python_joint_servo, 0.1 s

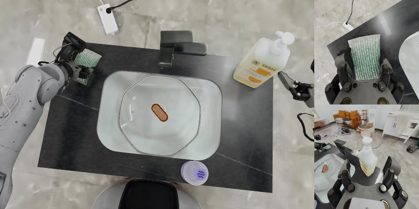R joints -85 -7 73 -103 -17 -13 -8, 511 -340 281, 85 49 -18, 50 -87 0, 102. L joints 59 -57 -63 -69 57 -17 -37, 554 301 16, 60 -24 -76, -45 -89 -7, 75. Camera 231 -4 900, 21 2 -98, 11 -99 0
right.servo_j([-1.477, -0.113, 1.272, -1.799, -0.290, -0.229, -0.137])
right.gripper.move(0.102)
left.servo_j([1.025, -0.999, -1.093, -1.198, 1.001, -0.298, -0.638])
left.gripper.move(0.075)

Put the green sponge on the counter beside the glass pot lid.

right.gripper.move(0.103)
left.servo_j([1.027, -0.997, -1.095, -1.201, 0.999, -0.298, -0.639])
left.gripper.move(0.059)
